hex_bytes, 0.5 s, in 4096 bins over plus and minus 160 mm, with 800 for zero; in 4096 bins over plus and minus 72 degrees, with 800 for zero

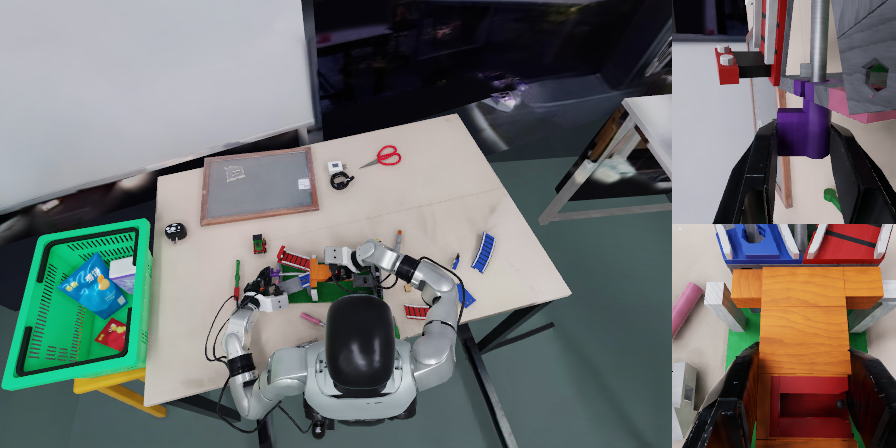R -45 1024 446, -71 71 -2, -2 0 100, 44. L -214 1015 443, 25 37 90, 0 93 -38, 27. Camera 1095, -2 86 51, 100 2 0

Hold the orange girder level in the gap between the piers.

800800800800800800FFF7F87F981E643803788FFF
